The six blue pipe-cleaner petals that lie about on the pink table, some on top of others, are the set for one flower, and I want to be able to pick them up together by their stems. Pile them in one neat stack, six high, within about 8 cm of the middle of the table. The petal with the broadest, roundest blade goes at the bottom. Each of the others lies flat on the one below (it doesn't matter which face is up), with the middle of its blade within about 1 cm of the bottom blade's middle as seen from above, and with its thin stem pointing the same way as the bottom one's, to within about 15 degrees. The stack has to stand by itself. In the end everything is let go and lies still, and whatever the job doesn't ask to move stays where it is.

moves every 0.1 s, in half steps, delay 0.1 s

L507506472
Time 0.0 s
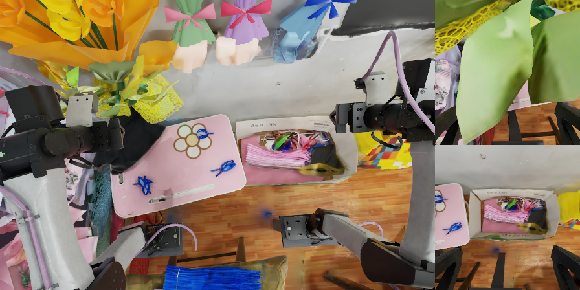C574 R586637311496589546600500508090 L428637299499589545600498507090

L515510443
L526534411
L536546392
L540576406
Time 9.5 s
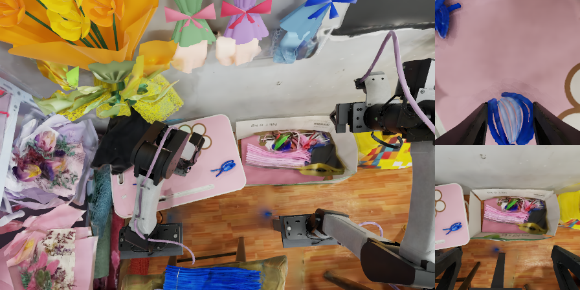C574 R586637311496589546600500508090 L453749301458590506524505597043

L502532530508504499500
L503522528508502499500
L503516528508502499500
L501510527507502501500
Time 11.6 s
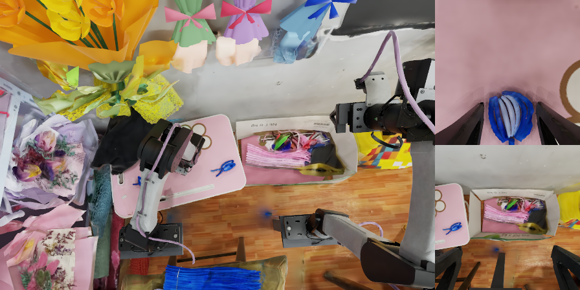C574 R586637311496589546600500508090 L453755305459590511526500596058

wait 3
L500490500
L500480500
L489446494500512500500
L476412488500524500500
L454400481503540500495
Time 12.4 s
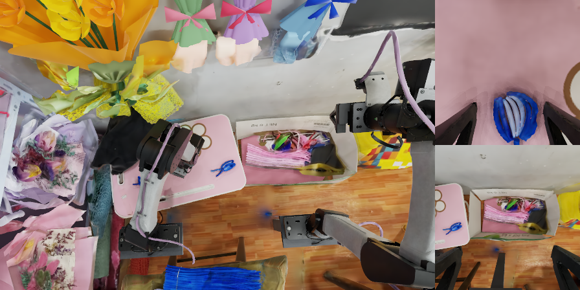C574 R586637311496589546600500508090 L452753303458590510529502596066

L440406488507552498495
L433436484507560498492
L433458484506562499492
L444472496508562496492
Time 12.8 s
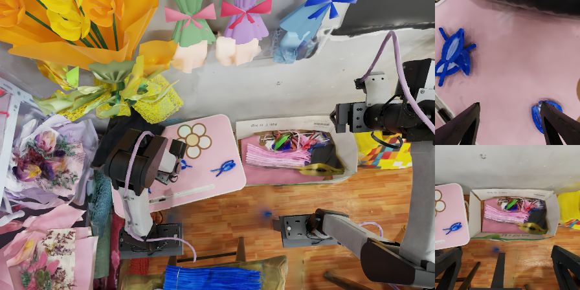C574 R586637311496589546600500508090 L439741294460590516547505588058

L452478505512564494494
L454482512516564493494
L453486513518564494500
L452492518519566492500
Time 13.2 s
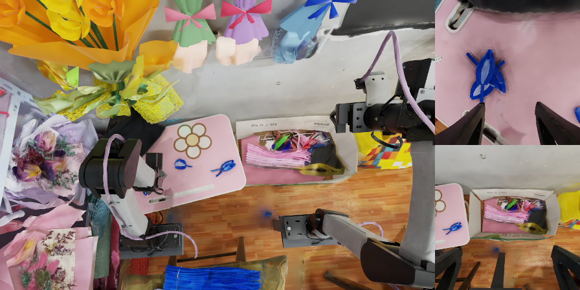C574 R586637311496589546600500508090 L427741285466592520565508575049

L450498521521570494500
L456516519518560497500
L466528519518550500500
L486514533520540501500
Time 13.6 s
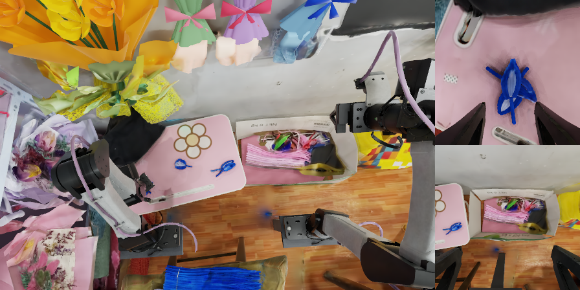C574 R586637311496589546600500508090 L416744279475594525579504562048

L498494544522530502500
L500478554524522502500
L502480545520514501500
L504484534516510500500
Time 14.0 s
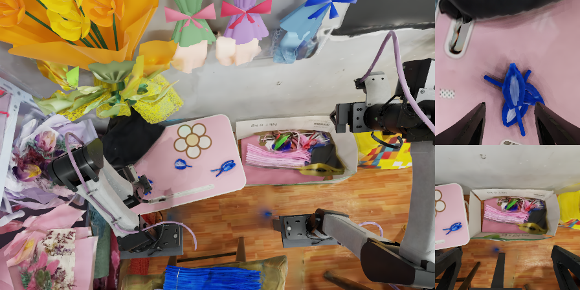C574 R586637311496589546600500508090 L415747280478593531586503552048

L503484528514506499500
L503486525513504500500
L502488517508502499500
L501490511506502499500
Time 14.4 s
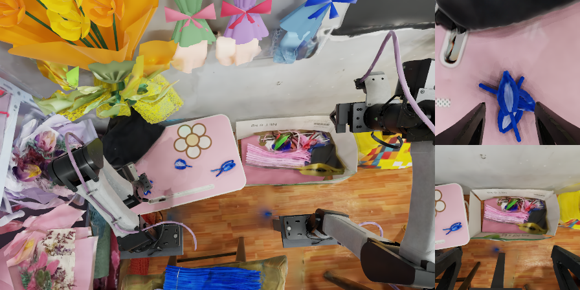C574 R586637311496589546600500508090 L415746283479591535587500549048

L501494506
hold
hold
hold
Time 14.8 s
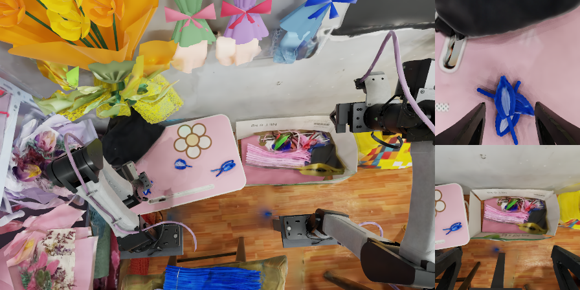C574 R586637311496589546600500508090 L415745285480590538587499549048

L497514497
L495528496
L495538496499502502500
L496544492
L493534499
L493528502
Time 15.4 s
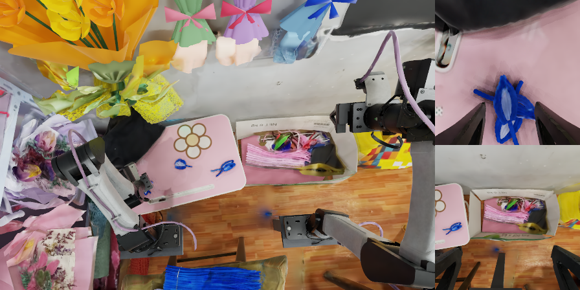C574 R586637311496589546600500508090 L415750284480591537588500548048

L496524499
L498524496
L499520492
L499518494
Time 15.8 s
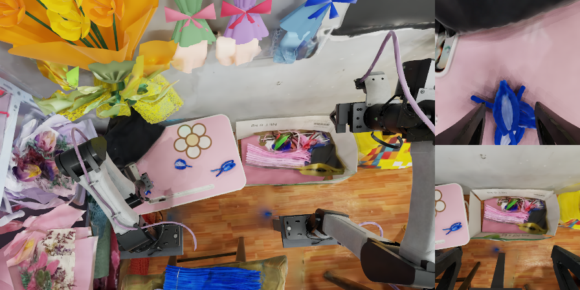C574 R586637311496589546600500508090 L415752285479590539588500547048

L501516493
L501514493
L502514488496498499495
L502514488496498499495
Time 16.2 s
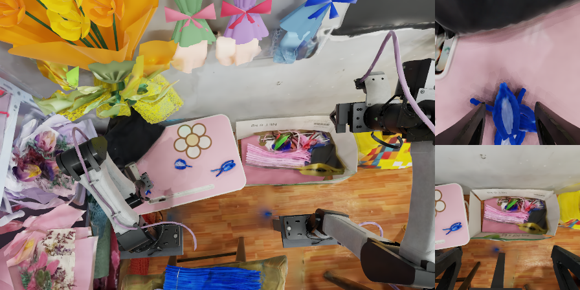C574 R586637311496589546600500508090 L414753286479590539588500547047

L502514488496498499492
L502514488496498499492
L500510490496498499492
L499506494497498500492
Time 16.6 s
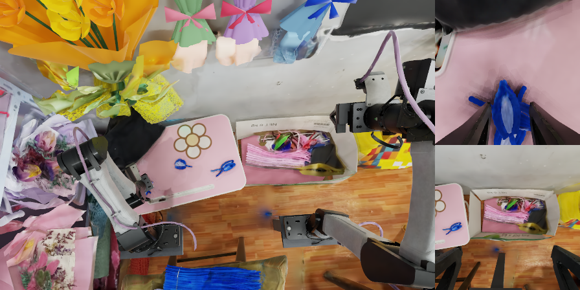C574 R586637311496589546600500508090 L415754285480590538588500547037

L498502499498498499492
L500502497498500499492
L501502496498500499492
L501502496498500499492
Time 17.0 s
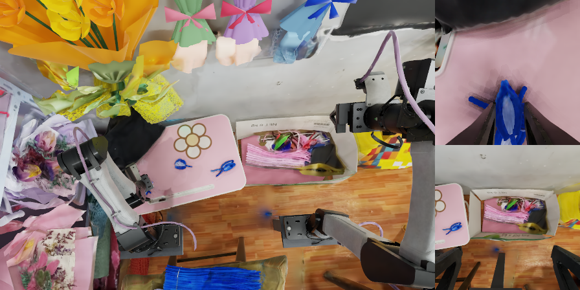C574 R586637311496589546600500508090 L414754285480590538588500548027

L503502497498500499495
L503502497498500499495
L508476499498494499506
L515448504498488499500
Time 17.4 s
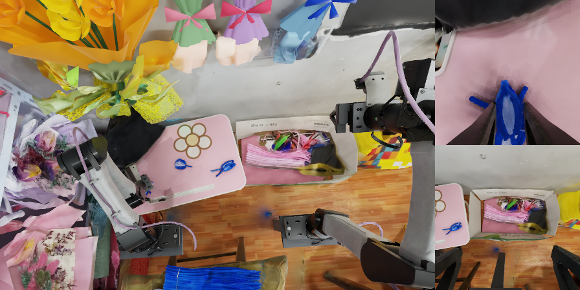C574 R586637311496589546600500508090 L414754285480590538588500548027

L531430512500478500500
L541424528503468500500
L553446527501460498500
L556464517497454497500
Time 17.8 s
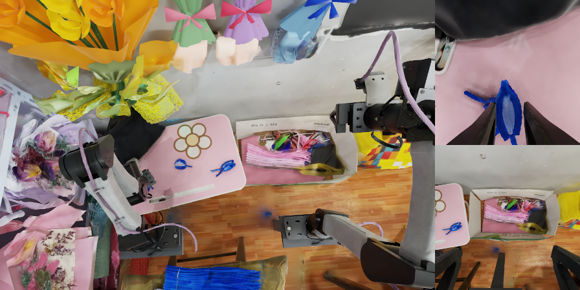C574 R586637311496589546600500508090 L420744289478590539585498553027

L555478509494450498500
L552482512494446501500
L550484518499444502500
L553486517499444504500
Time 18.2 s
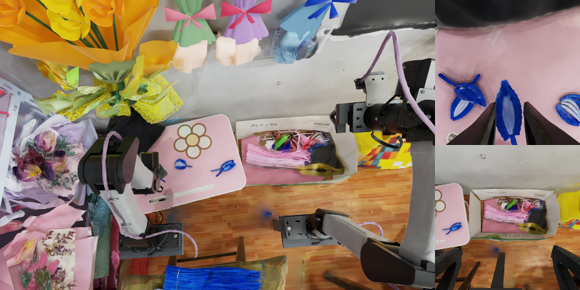C574 R586637311496589546600500508090 L432741294474591533575498566027

L554490516499444504500
L557492518501444506500
L559502519501442506500
L561514514497442507500
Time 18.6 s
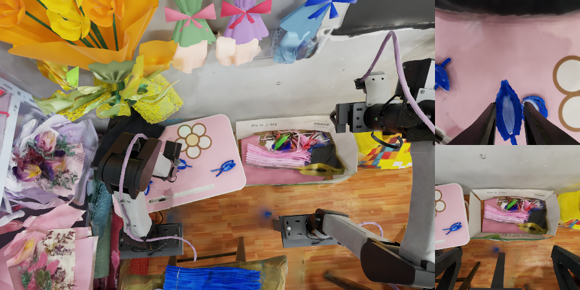C574 R586637311496589546600500508090 L444740303469590529560494580027

L553536502494450508500
L544548497492462509500
L517548485494474511500
L498544480494482511500
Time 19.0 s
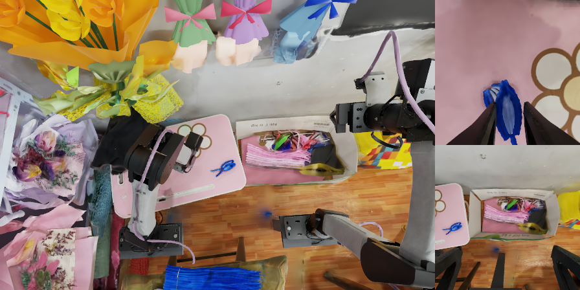C574 R586637311496589546600500508090 L456746308465591522543495590027

L487530481497488510500
L490524490500494510500
L493518497501496508500
L496514502502498507500
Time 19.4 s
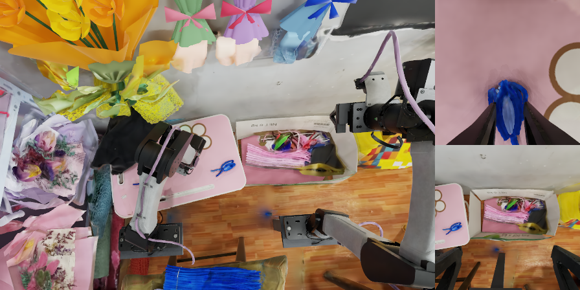C574 R586637311496589546600500508090 L455753305462591517538499593027

L497508503503500505500
L497506503503500505500
L496502502502500507500
L496502499502500507500
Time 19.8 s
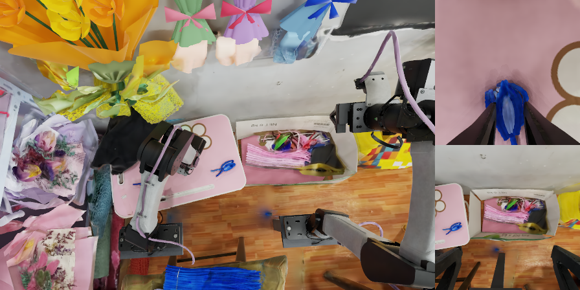C574 R586637311496589546600500508090 L456754306462591517537498593027

L496500499502500507500
L496498499502500507500
L494498498501500508500
L495498496499500507500
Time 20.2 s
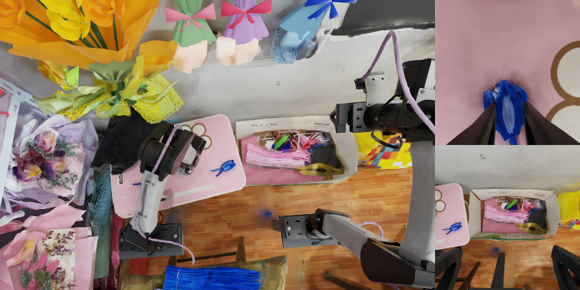C574 R586637311496589546600500508090 L456755306462591518537497593027

L495498496499500507500
L497498495
L497500495
L497500495
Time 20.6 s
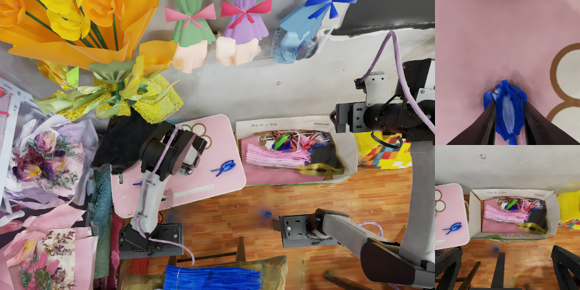C574 R586637311496589546600500508090 L455755306460590519538497593027

hold
hold
hold
hold
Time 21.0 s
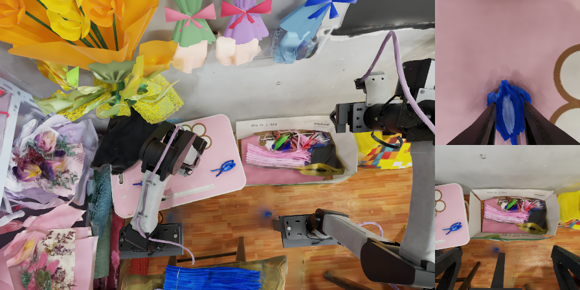C574 R586637311496589546600500508090 L455755305459589518537499593027

hold
L502500501501500498521
L502500501501500498521
L502500501501500498513
hold
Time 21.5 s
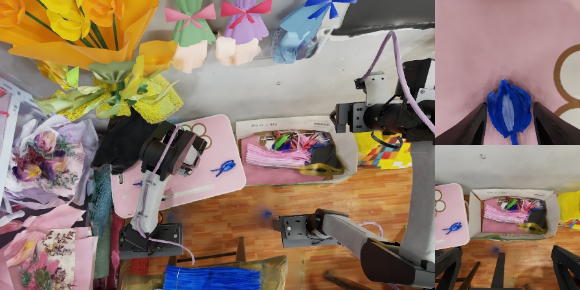C574 R586637311496589546600500508090 L455755305459589518537499593046

hold
hold
L502490501
L500480500
L491452495498492499500
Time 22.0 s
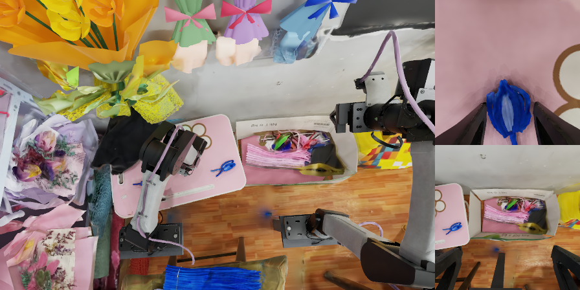C574 R586637311496589546600500508090 L455755305459589518537499593046

L487422494501484498500
L459406484501468498500
L433406469501452498500
L399434444496442499500
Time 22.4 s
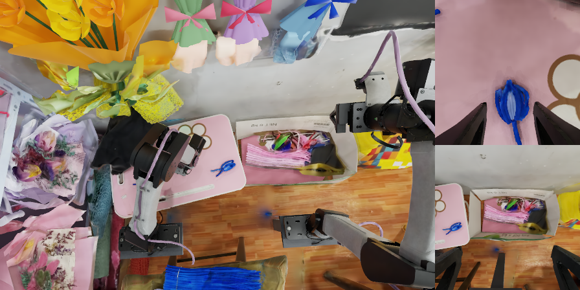C574 R586637311496589546600500508090 L452745304458589516530497595046

L386456425493438499500
L387478421493438497500
L391490427495438496500
L403508439499442494500
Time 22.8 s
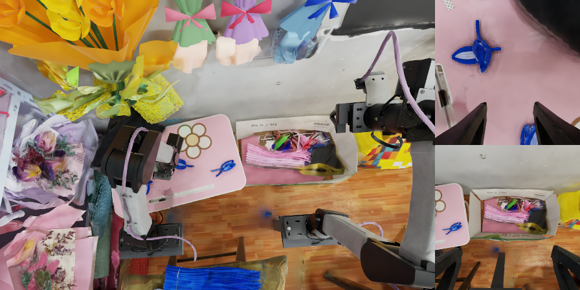C574 R586637311496589546600500508090 L433739293455589498498501600046

L411522448502444494500
L437536467504464495500
L456548478504482495500
L483538486501496496500
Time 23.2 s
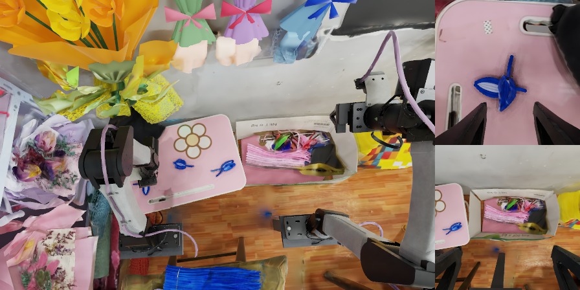C574 R586637311496589546600500508090 L418743284457589485470501595046

L494520498
L498506509
L499504504
hold
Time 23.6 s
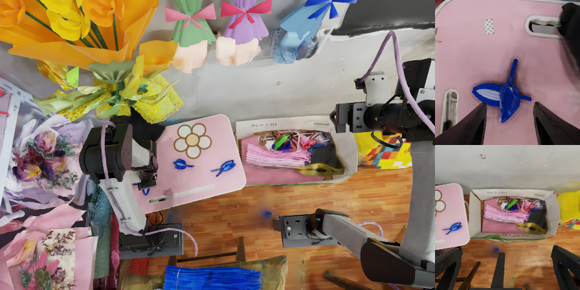C574 R586637311496589546600500508090 L417746284457589486469500595046

hold
L501502496
L501502496
hold
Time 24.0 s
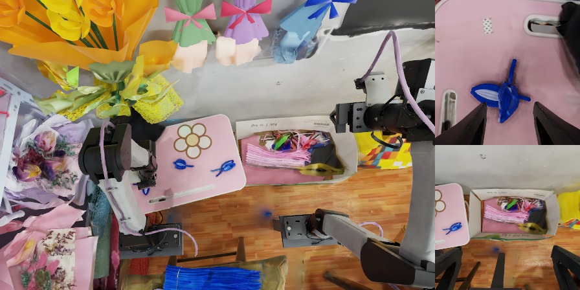C574 R586637311496589546600500508090 L417746284458590486469500595046

hold
hold
hold
L500514497
L500528497500498500500
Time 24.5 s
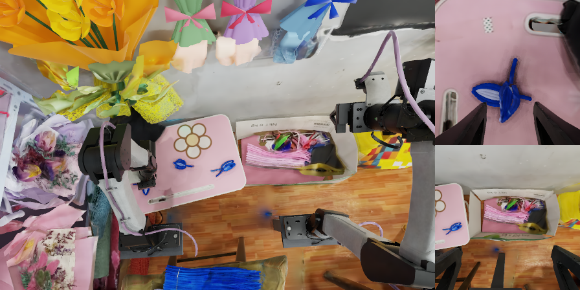C574 R586637311496589546600500508090 L417747283459590486470501595046

L498536499
L499536507504496498500
L498528519507496501500
L498524519507498501500
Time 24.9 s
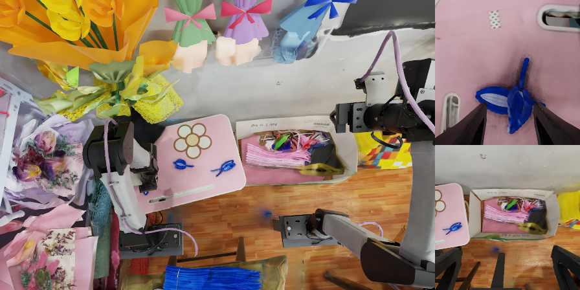C574 R586637311496589546600500508090 L418752281460590483469504595046

L497518516507498501500
L498514512507498501500
L498510512
L498510512
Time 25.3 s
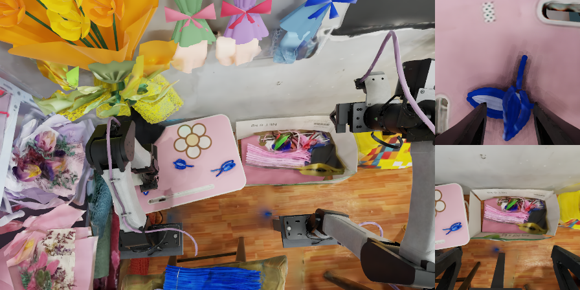C574 R586637311496589546600500508090 L417755282460590485469502595046

L498506509
L498504509
L498502509502498501495
L498502509502498501495
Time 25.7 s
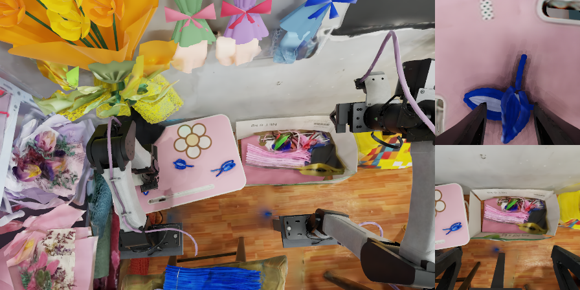C574 R586637311496589546600500508090 L417756282460590486469501595046

L499502507502498501492
L499500502500498500492
L500500500500500500492
L501500498500500500492
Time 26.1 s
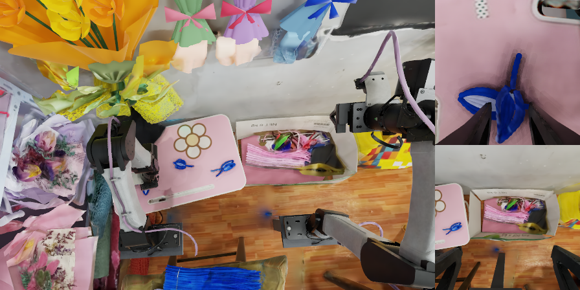C574 R586637311496589546600500508090 L417756283460591486469501595035

L501500498500500500492
L501500498500500500492
L500500497500500500492
L501500498500500500492
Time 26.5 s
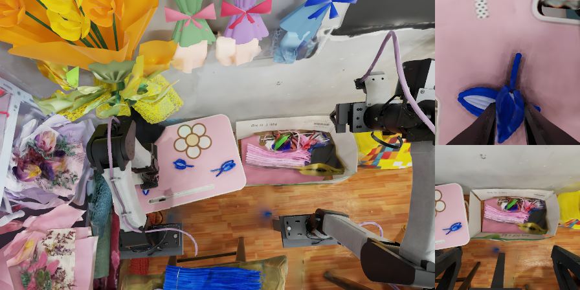C574 R586637311496589546600500508090 L417756283460591486469501595027

L501500498500500500495
L501500498500500500495
L503478500500518500506
L506456502500536500500
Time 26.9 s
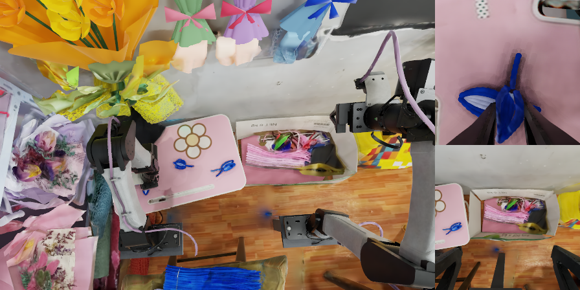C574 R586637311496589546600500508090 L417756283460591486469501595027

L510442513502568501500
L509436536504594501500
L517442558509614502500
L521448569512624502500
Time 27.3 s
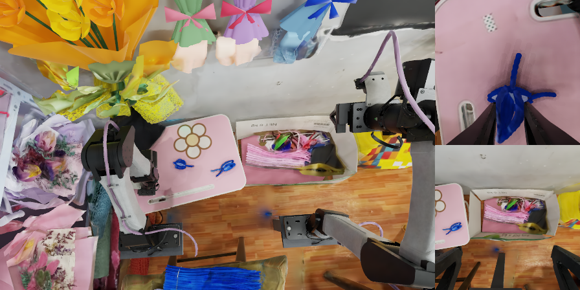C574 R586637311496589546600500508090 L419749277459591493497506600027

L531452576513628500500
L534454585514632501500
L542456588516634500500
L548458590518636500500
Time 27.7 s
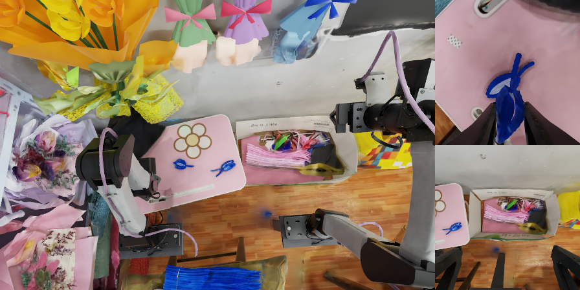C574 R586637311496589546600500508090 L424744279465593515552506585027

L552460588518636500500
L552462586520636501500
L554464583520638501500
L558464578521640499500
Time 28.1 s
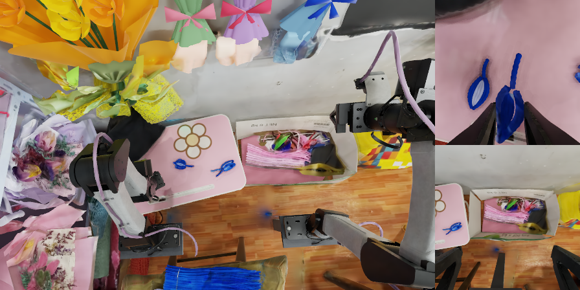C574 R586637311496589546600500508090 L431742285485594530592502539027

L560468572521640499500
L564470567520642498500
L564476557517640498500
L565478547515636497500
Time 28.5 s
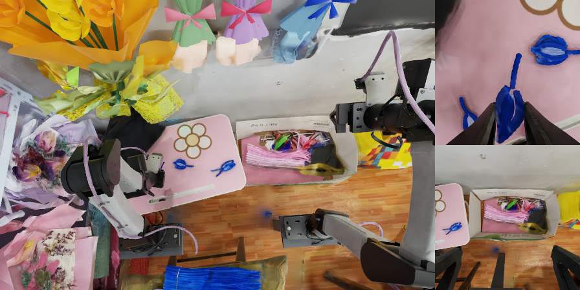C574 R586637311496589546600500508090 L438741292510593535597498477027

L562482538514628496500
L560486528511624493500
L560492518509620492500
L562498509505618491500
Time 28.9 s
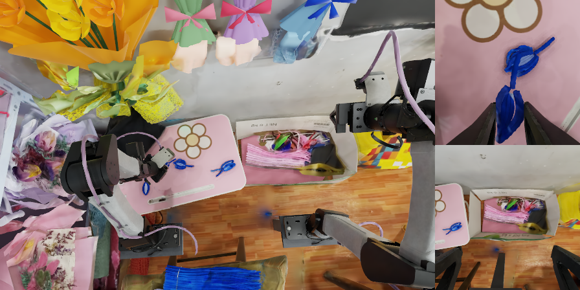C574 R586637311496589546600500508090 L444739300529592527568500427027

L564504500502616491500
L564506500502616491500
L564518503503594490500
L566532505502572488500
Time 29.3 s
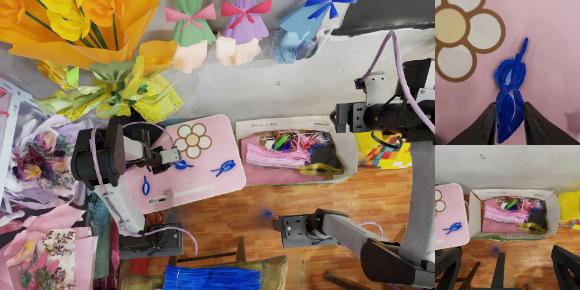C574 R586637311496589546600500508090 L450742303539592508521500402027

L552536499500546490500
L534536499502526488500
L519524505505514491500
L516520513508508491500
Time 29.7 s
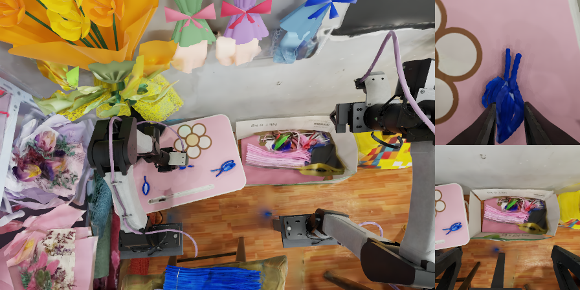C574 R586637311496589546600500508090 L456749301541591495499496400027

L515512520510506490500
L513508526512504492500
L513504526512504492500
L514502524510506490500
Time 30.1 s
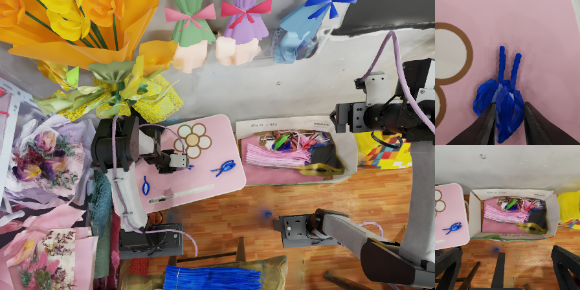C574 R586637311496589546600500508090 L456753300541591495498495400027

L514500524509504492500
L514496521509504492500
L515494520509504492500
L513492519509504492500
